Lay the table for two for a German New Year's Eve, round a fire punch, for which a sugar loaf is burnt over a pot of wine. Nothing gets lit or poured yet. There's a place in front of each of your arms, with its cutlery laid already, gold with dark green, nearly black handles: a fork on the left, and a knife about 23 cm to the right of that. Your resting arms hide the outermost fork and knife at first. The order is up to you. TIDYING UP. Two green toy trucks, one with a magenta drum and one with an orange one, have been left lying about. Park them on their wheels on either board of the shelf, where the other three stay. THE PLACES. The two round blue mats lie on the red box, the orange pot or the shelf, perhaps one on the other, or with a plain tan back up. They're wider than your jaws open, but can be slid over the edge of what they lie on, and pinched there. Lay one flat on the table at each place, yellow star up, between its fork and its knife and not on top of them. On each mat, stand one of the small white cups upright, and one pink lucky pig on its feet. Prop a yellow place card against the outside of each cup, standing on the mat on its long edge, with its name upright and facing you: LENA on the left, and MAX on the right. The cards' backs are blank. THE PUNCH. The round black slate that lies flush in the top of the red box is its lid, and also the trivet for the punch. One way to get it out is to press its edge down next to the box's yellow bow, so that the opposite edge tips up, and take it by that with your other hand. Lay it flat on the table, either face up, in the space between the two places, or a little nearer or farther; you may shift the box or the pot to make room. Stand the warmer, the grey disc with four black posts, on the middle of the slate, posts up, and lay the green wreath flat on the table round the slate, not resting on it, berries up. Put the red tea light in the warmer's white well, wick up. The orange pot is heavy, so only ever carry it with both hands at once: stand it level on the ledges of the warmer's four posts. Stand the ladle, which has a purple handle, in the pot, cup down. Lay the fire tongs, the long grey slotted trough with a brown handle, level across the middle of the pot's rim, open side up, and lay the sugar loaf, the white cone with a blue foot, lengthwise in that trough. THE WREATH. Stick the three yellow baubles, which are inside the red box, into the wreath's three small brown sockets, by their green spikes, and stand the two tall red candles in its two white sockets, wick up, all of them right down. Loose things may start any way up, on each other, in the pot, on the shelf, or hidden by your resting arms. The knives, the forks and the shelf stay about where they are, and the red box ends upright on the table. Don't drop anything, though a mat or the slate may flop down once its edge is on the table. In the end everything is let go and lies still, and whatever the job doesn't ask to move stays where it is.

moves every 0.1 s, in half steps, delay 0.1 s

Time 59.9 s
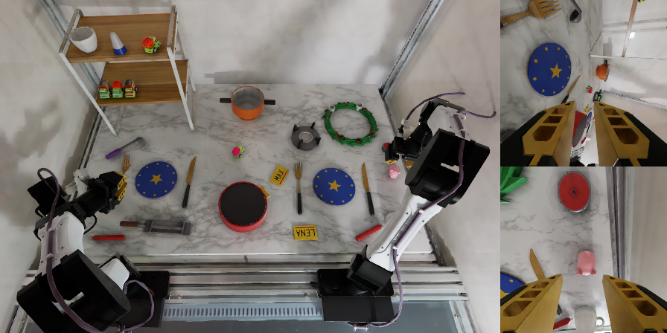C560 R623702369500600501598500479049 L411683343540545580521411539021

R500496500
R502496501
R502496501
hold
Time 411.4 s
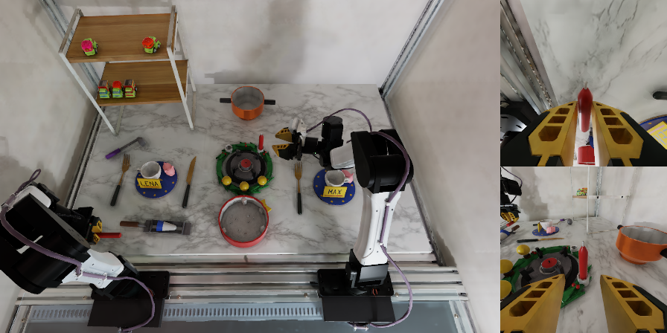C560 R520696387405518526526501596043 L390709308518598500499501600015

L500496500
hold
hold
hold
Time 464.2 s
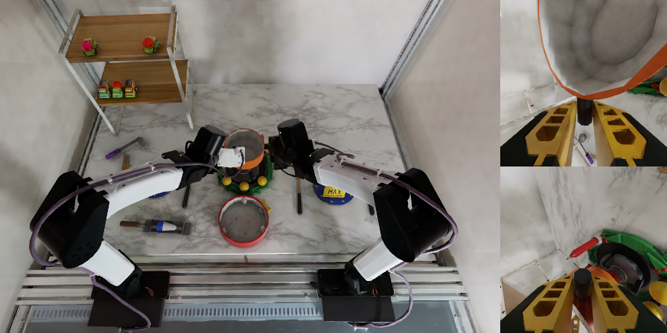C560 R515686375466567566505572430018 L475685372514568572505572431018

R503508497 L505508497
R502506499 L504504499
R502504499 L504504499
R502504499 L504504499
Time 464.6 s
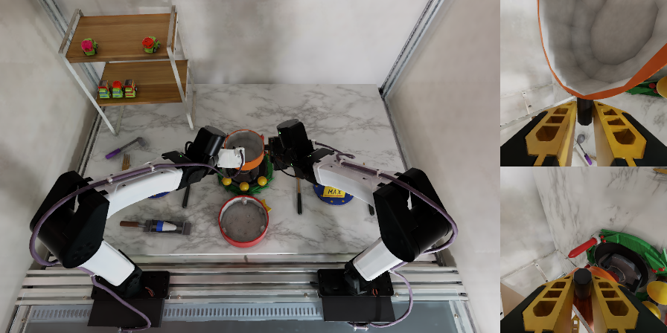C560 R515687375466567566505571430018 L475685372514569571506571430018

R502504499 L504504499
R502504499 L504504499
L502502499
hold
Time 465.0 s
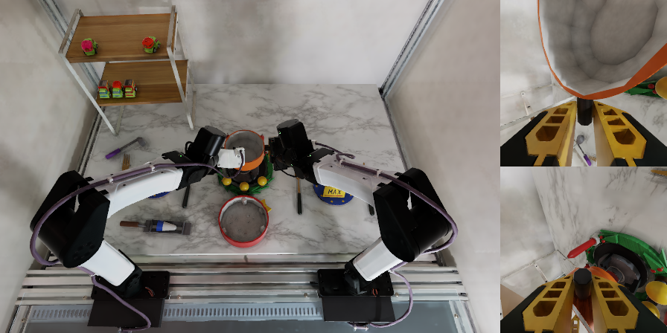C560 R515687374467568566505571430018 L475686372515569571506571430018

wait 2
R500506500 L502504501
R500512500 L502510501
R500516500 L502514499502500501490
R500518500501500502490 L502514501
R502518501 L501514502
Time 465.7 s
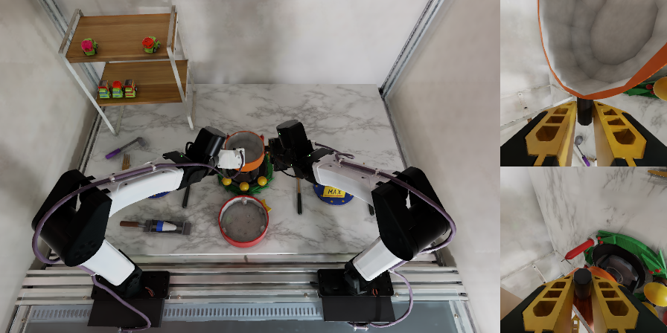C560 R515688374467569565506570429018 L475687372515570570506570429018

R502520499 L499516502505500504490
R502520499 L499516502
R503520497 L500514500
R502520494 L500514500
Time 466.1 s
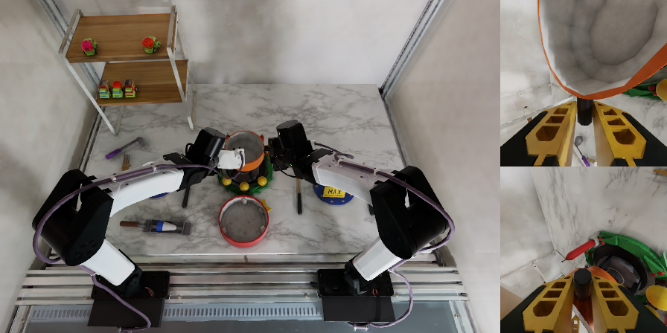C560 R515688375467568566506571430018 L475688372514569571507571430018

R502520494 L501514498
R502520492 L501514498
R504520493 L501514498
R502518492 L501514498
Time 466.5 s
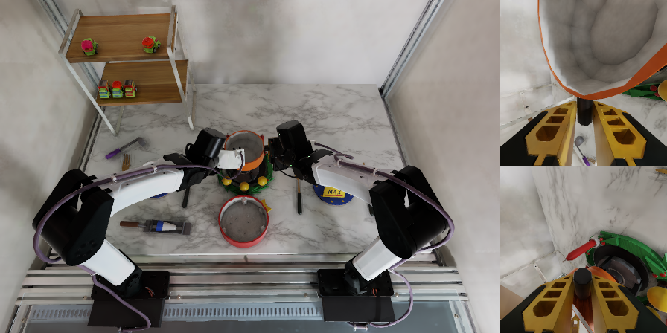C560 R515688375467567567506572431018 L475688372514568572506572431018

R502518492 L500514494
R503518490 L500516494
R501518490 L500516492
R501518490 L500516492
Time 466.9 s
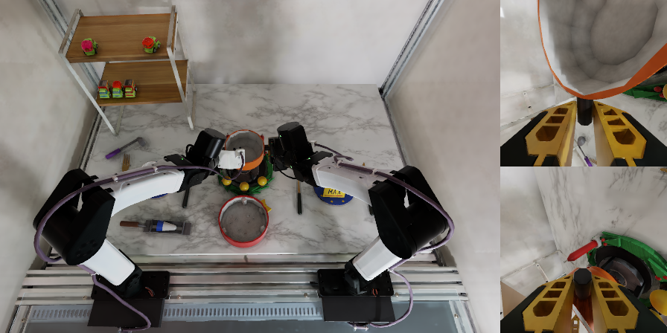C560 R515688376466565568505573432018 L475687373514567573505573432018

R501518488494500500490 L500514492
R501518488494500500490 L498514491
R501518488494500500490 L498514491
R501516488492500500490 L498516491494500500490
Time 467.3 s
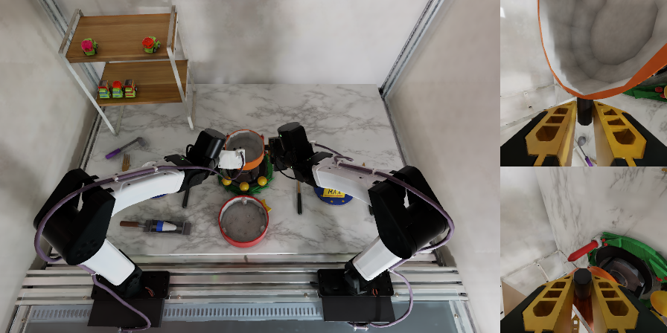C560 R515688376466564569505574433018 L476687373514566574505574433018

R501518488492500500490 L498516491494500500490
R501510488492500500490 L498508491494500500490
R501502488492500500490 L498500491494500500490
R501496488492500500490 L498494491494500500490
R501488488492500500490 L498486491494500500490
R501490484487500501490 L499484489489500501490
R500492479483500501490 L498482485485500502490
R500492479483500501490 L498482485487500501490
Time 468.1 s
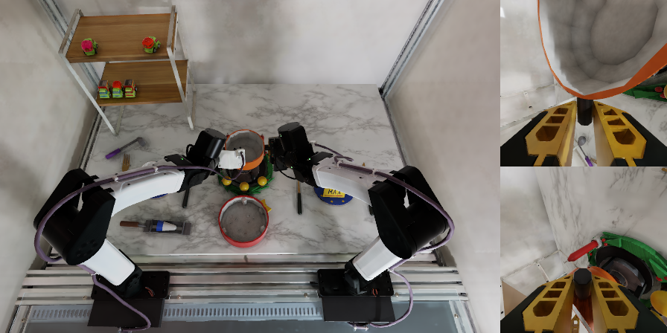C560 R515688376466565568504573432018 L475687373514567573505573432018

R501490482487500501490 L500484485490500499490
R501490482490500499490 L499486487492500500490
R501490482490500499490 L499486487492500500490
R501490482490500499490 L499484487492500500490
R501490482490500499490 L499484489492500500490
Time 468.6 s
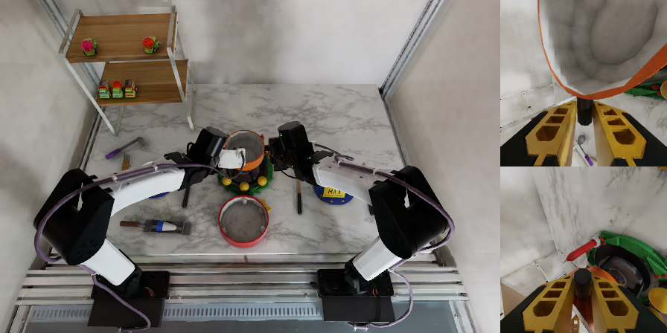C560 R515689375465566566504572430018 L475687372513569571504571430018

R502490484492500500490 L499486489494500498490
R501490490494500498490 L498488493
R502492494 L497488497
R499492498 L494486500
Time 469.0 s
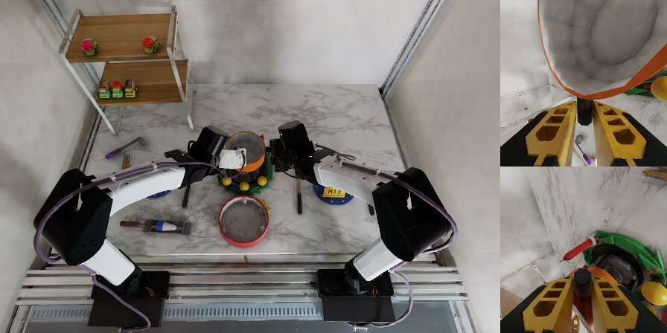C560 R516688374466569564504569428018 L476687371514571569505569427018

R500492500 L495486503
R499492502 L495486505
R499492504 L496486507
R497486510508500502490 L497484512508500502490
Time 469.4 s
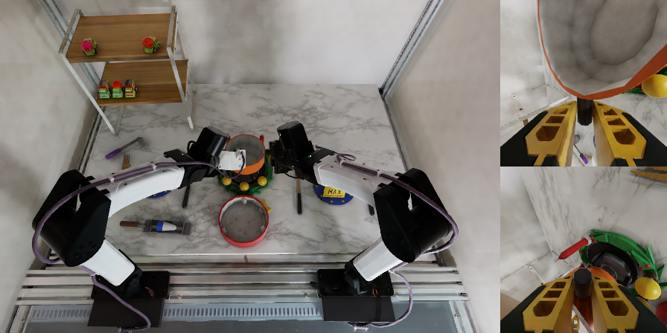C560 R516689372466571562504567426018 L476688369514574566505566425018

R497486510508500502490 L497482512508500500490
R497486510506500502490 L497484512508500500490
R497488510506500502490 L497484510508500502490
R497488510506500502490 L499484510508500502490
R498486514510500501490 L501484513510500501490
R497486518513500499490 L499486518513500499490
R498486520515500500490 L498488520516500501490
R500488523517500499490 L502490521517502499490
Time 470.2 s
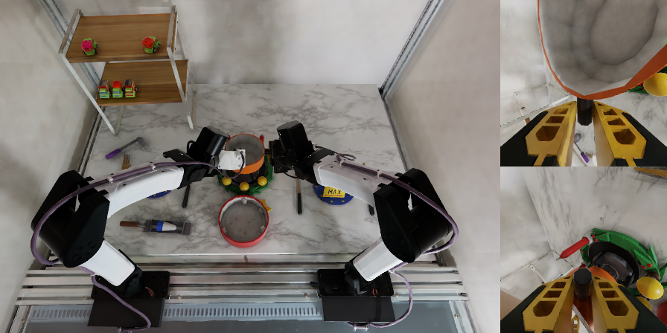C560 R515688372466570563504568427018 L475687370513573568505568426018

R501490519515500498490 L503494520515502498490
R500494515511500499490 L504498514513502498490
R501500511509500498490 L506500510509502498490
R502502509506500500490 L504502507507502498490
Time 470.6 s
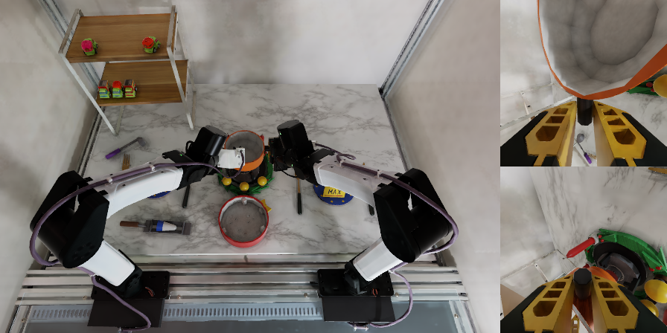C560 R515687374466568565504570429018 L475686371514570570505570429018

R500502508506500500490 L504502507506502500490
R500502508 L504502507506502500490
R500504506 L503502505
R499506502 L501504502
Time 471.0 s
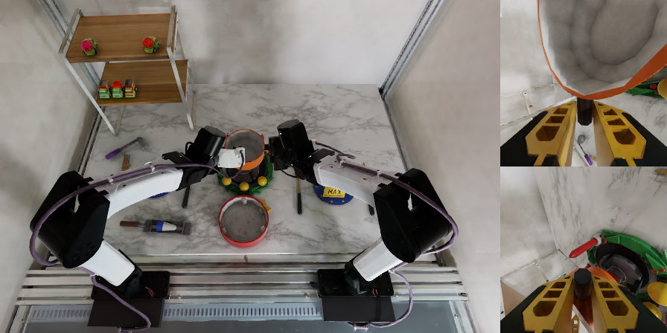C560 R515686375467566567505573431018 L476685372514567572506573431018

R500508500 L502506501
R498508499 L502506499
R501508498 L501506498
R501508498 L501506498
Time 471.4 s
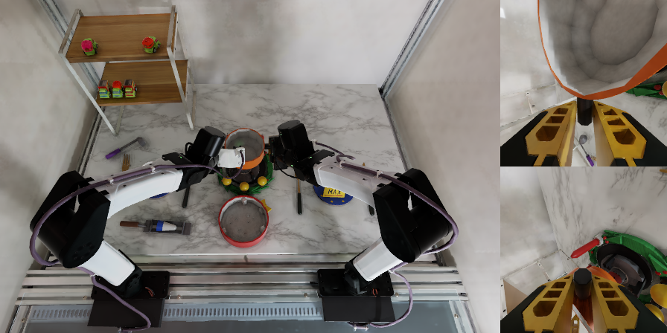C560 R515686375466565568505573432018 L475685373514567573505573432018

R499508498 L501506498
R501508498 L501506498
R501508498 L501506498
R502508494492500498490 L504508495492500498490
R503510490488500497490 L505510489488500499490
R503510490488500497490 L503510490488500499490
R503510490490500497490 L503508490490500499490
R502506492490500497490 L502506494490500497490
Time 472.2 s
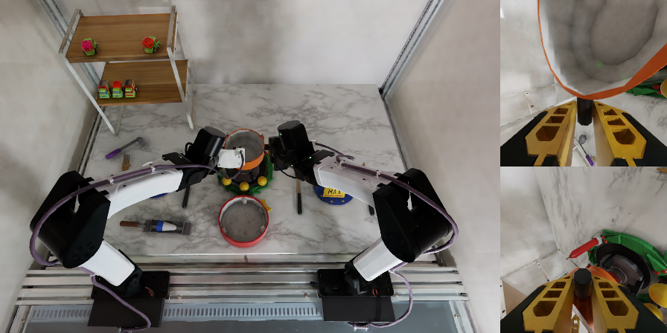C560 R515687375466566567504573431018 L475685372514567573505573432018

R504504495492500498490 L504504495492500498490
R504504495492500498490 L504504495492500498490
R504504495492500498490 L505504495492500498490
R503502497495500496490 L503502497494500498490
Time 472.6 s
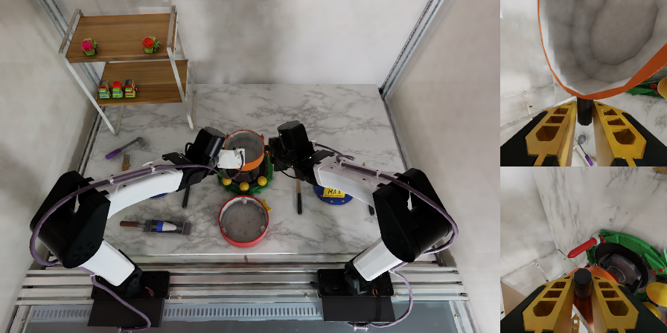C560 R515687374466567566504571430018 L475686372514568572505572431018

hold
R503496503 L504498501
R503496505 L503498503
R503498505 L503498505
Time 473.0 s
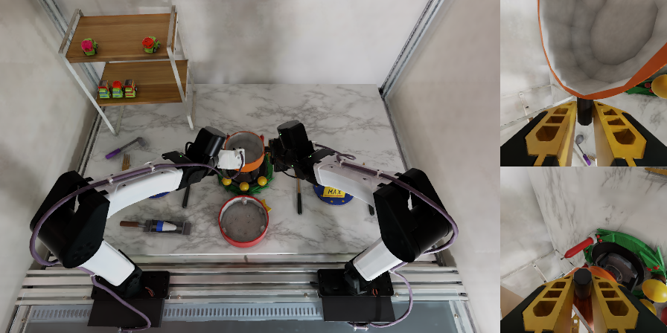C560 R515687373466569564505570428018 L475686371515570570505570429018

R503498503 L501498504
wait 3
R498500499 L498500499
R497500495 L497500495
R497500495 L497500495
R497500495 L497500497
R497500495 L497500497
R497500495 L495500496
L497500497
L497500497
L497500497
L497500495
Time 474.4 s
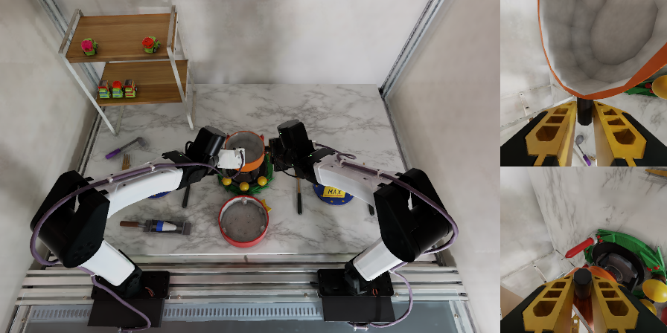C560 R515687374466569564505570428018 L476686371515570570505570429018

L497500495
L497498497
L497498497
L497498497
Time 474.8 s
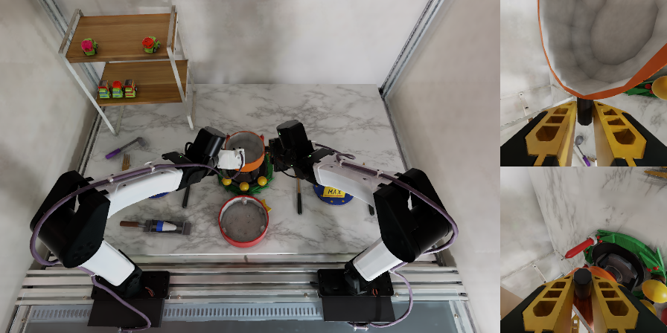C560 R515687373467569565505570429018 L476687371515570570506570429018

L497498497
L499498498
R504498501 L499496498
R504498501 L498496499
R501498496 L497496495
R500498492 L496496491
